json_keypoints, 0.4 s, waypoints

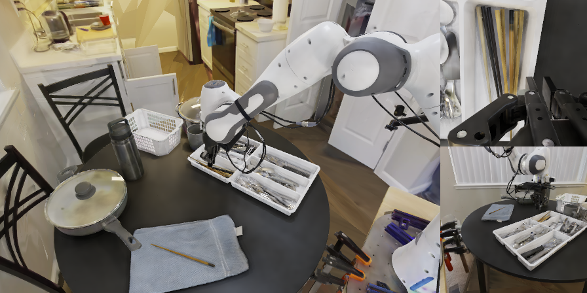R 713 24 96, 6 2 -100, -19 98 1, 14. Camera 198 559 785, 51 -58 -63, -76 -65 -1
{"arm": {"points": [705.5, 21.9, 216.1, 716.4, 7.4, 96.3, 709.8, 40.9, 96.5]}}

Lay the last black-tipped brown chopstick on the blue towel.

{"arm": {"points": [739.1, -6.4, 185.7, 746.8, -15.7, 65.1, 740.1, 18.0, 67.0]}}
